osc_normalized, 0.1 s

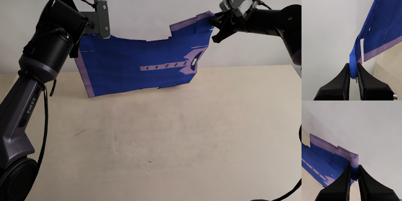R 570 -198 368, 78 48 -41, 61 -71 34, 11. L 507 222 407, 83 27 -49, -51 0 -86, 12. Camera 9 28 704, 60 -3 -80, -5 -100 0

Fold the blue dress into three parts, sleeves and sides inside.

[0.026, -0.001, 0.008, 0.003, -0.010, -0.005, 1.00, 0.023, 0.000, 0.006, 0.001, -0.013, -0.004, 1.00]
